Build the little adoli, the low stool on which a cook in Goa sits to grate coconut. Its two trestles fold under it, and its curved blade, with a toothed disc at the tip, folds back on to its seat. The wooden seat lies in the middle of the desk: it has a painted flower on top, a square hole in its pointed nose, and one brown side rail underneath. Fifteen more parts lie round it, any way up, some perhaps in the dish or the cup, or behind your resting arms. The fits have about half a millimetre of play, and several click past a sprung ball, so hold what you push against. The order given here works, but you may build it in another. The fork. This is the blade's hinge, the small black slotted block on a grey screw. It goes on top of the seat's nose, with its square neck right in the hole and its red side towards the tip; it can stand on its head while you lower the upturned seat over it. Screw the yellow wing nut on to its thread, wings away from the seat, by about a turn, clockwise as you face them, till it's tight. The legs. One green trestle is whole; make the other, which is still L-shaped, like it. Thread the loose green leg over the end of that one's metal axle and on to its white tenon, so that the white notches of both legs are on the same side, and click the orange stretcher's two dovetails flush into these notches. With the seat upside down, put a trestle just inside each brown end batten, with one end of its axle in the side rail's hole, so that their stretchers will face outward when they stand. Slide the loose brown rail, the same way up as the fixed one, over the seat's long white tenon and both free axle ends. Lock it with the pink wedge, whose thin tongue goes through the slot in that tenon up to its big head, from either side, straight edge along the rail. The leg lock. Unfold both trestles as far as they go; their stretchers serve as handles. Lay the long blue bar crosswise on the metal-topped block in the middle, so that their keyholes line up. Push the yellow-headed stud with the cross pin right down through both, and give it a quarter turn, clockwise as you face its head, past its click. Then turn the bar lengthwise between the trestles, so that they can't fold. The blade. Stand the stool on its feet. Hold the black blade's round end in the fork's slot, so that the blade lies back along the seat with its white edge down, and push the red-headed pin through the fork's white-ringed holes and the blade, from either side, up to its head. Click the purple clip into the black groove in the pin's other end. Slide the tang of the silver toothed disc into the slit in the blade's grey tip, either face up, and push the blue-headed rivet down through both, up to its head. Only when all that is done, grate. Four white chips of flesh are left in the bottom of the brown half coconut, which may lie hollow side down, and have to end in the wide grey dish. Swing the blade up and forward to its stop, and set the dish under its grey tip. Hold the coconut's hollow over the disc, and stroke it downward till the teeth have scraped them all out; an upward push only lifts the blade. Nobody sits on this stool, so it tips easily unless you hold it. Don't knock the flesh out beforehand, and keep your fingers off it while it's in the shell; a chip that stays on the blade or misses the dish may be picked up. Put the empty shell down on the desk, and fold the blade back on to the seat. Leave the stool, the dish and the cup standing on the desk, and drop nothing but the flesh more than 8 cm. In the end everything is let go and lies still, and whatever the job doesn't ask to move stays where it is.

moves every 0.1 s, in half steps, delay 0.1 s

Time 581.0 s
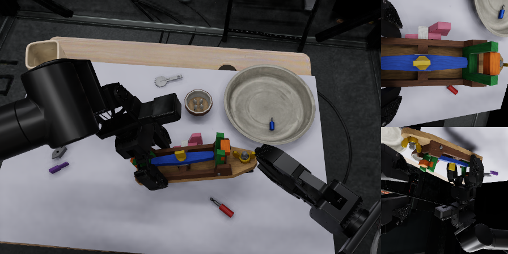C566 R532627294429524567474404506026e636585194 L491672299547585475499473404076e400600267

L516480497482490491490
L519474489473488489490
L514478495480492491490
L516480497480492491490
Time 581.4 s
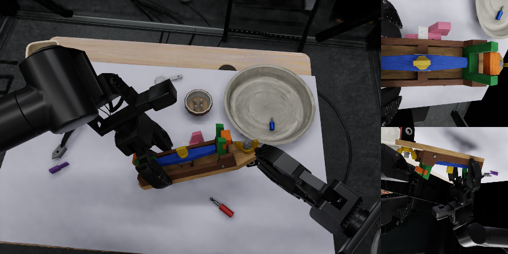C566 R532627294429524567474404506026e636585194 L493669297554577466504457410076e402601268

L521474489471490489490
L516480495480492493490
L514478497480492491490
L518472491471490489490e516522503
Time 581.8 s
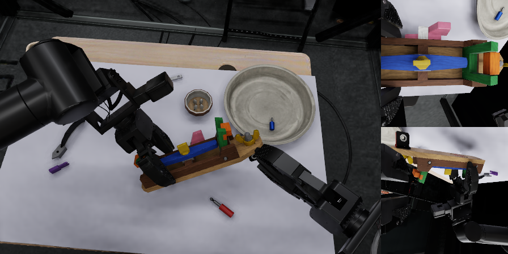C566 R532627294429524567474404506026e636585194 L496666295561566457507441419076e404603269

L514480495480492491490e512520501
L518480493480492491490
L519472489471490489490
L514478495480492491490
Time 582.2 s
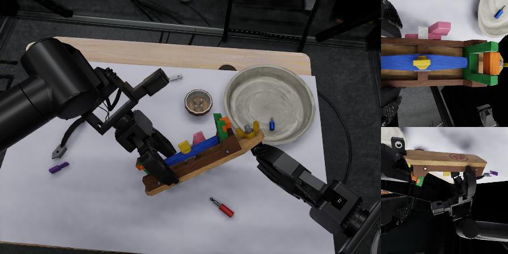C566 R531627294429524567474404506026e636585194 L497663293567556451508429430076e406606269

L516478495480492491490
L518470491473490489490
L514478493478492491490
L514478493480492491490
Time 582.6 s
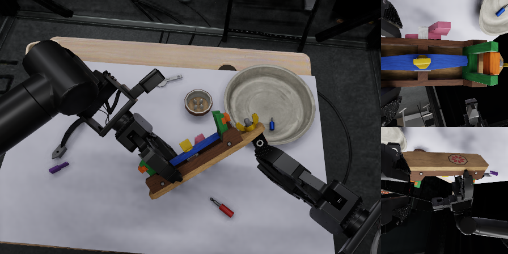C566 R531627294429524567474404506026e636585194 L500660291573544447508418443076e408608269

L516474491477490489490
L516476493479492489490
L514478495480492491490
L514476495480492491490
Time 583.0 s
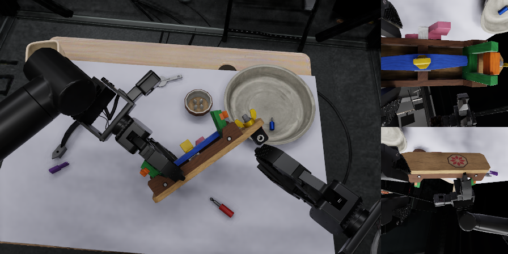C566 R531627294429524567474404506026e636585194 L501657289578532446507410457076e409611268

L514478495480494491490
L512480495484494491490
L512480495486494491490e500494502
L510480497486494493490e498492504
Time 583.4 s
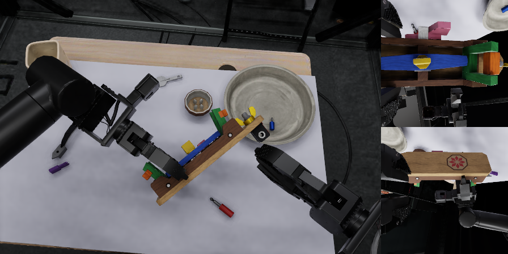C566 R531627294429524567474404506026e636585194 L504654288582522447504405469076e409613268

L506486500488496495490
L506484498488496493490
L508484496488496493490
L510484497490496494490
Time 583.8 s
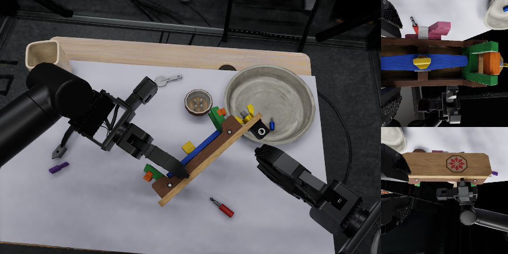C566 R531627294429524567474404506026e636585194 L504653287584515448503403477076e409612268

L508484500492498496490
L508484498492498496490e500490506
L510484499492498494490e498488506
L506486498492496496490
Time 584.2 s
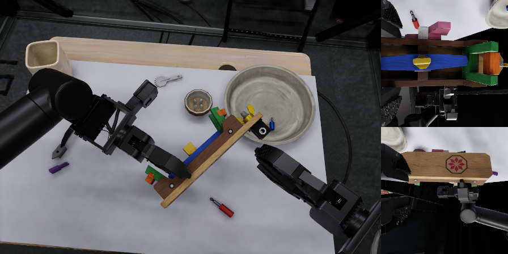C566 R531627294429524567474404506026e636585194 L505651286585510449501402483076e409613268

L504486500490496496490
L506484500490496494490
L508484498490496494490
L508484496490496494490
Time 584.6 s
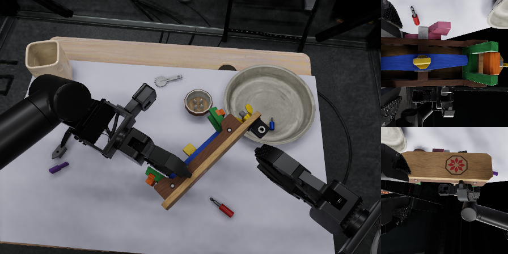C566 R531627294429524567474404506026e636585194 L506650286587505451500401489076e409613267

L508484498490498494490
L506486502494498496490e500492506
L506488502e498488506
L502490502
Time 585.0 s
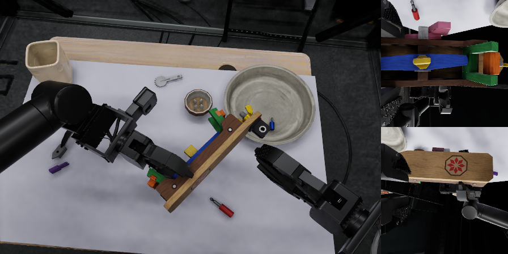C566 R531627294429524567474404506026e636585194 L507649285588501452498400494076e409613267

L502490502
L502490502
L502490502
L504490502
L504490502
L504490502
L504490502
L504490502
L504490502
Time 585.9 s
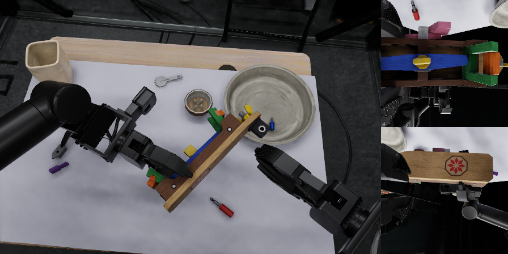C566 R531627294429524567474404506026e636585194 L507649285588501452498400494076e408612267

L502494502
L502496500
hold
hold
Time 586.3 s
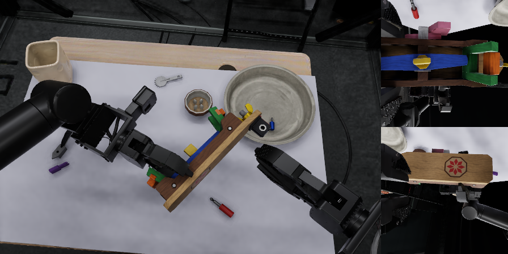C566 R531627294429524567474404506026e636585196 L507648285588500452497400494076e408612267

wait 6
R489526511503490510500
R479550525507482518500
R493550520501488510500
R495546518500490508500
R487540519503488512500
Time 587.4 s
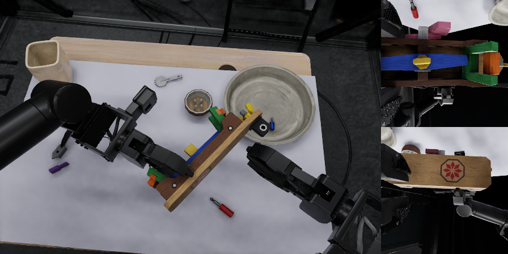C566 R528633297421514560483401500026e637584209 L507648285588500452497400494076e408612267

R489548521503488510500
R497532514502494504500
R498526510500494504540
R494520510502492506540
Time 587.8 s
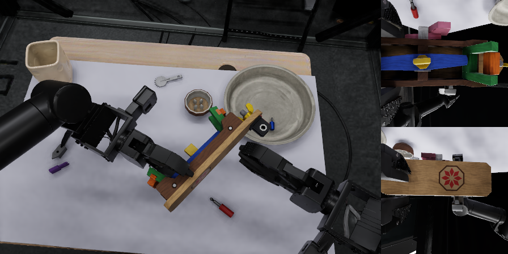C566 R526640300416507554490401497030e635585222 L507648285588500452497400494076e408612267

R493524512502494504540
R496520510502496504531
R498516508502496504520
R498514510502496504511
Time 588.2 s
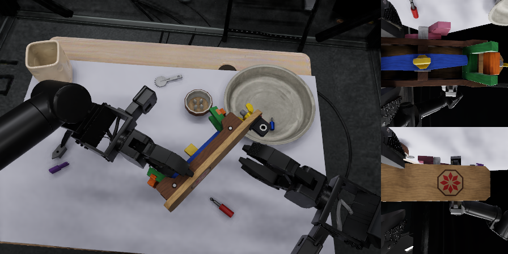C566 R524643301414503551494400495075e633586230 L507648285588500452497400494076e408612267

R498514510500496504505
R496516508500496504500e491514518
R498510506e496512508
R500504504
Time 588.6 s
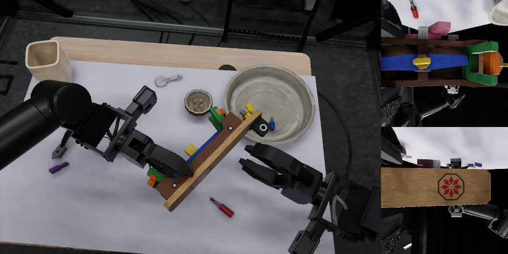C566 R523646303412500548497400494083e631587234 L507648285588500452497400494076e408612267

hold
hold
hold
R488502507
R477502513
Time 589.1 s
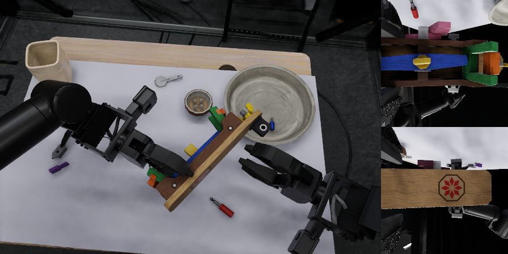C566 R523646304412500548497400494083e630588235 L507648285588500452497400494076e408612267

R479502513
R483502511
R486502509
R486500509
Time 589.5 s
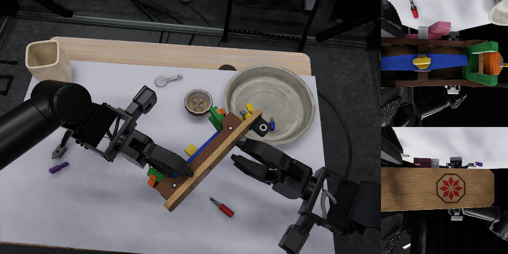C566 R519646305412499548497400494083e629589238 L507648285588500452497400494076e408612267

R488502509
R488502509
R490502509
R492500508
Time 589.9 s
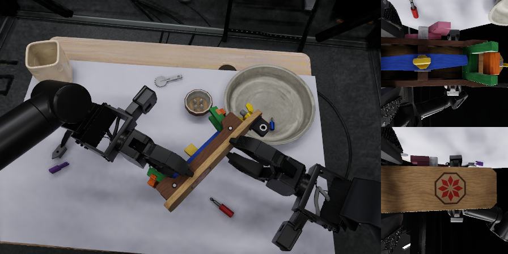C566 R516646307412499548497400494083e627590241 L507648285588500452497400494076e408612267

R496502504
hold
hold
hold
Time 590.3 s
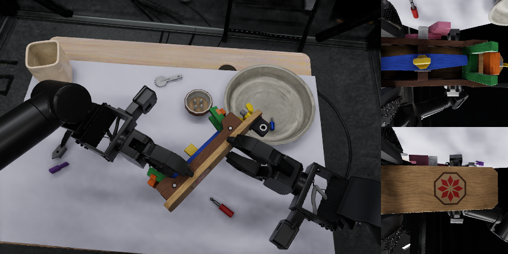C566 R515646307412499548497400494083e627590242 L507648285588500452497400494076e408612267

hold
R500500502500500498460
R500500502500500498460
R500498500500500500460
R500500500500500500460
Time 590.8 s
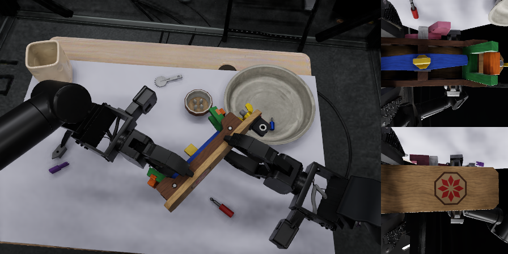C566 R515647308412500548497400494076e627590242 L507648285588501452497400494076e408612267

R500500500500500500460
R500500500500500500460
hold
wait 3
L500498500500500500514
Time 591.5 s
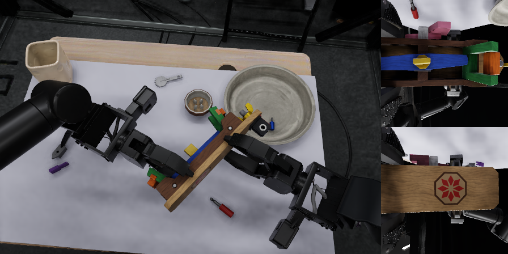C566 R515647308412500548497400494076e627590242 L507648285588501452497400494076e408612267

L500498500500500500508
L500498500500500500506
hold
L498504504
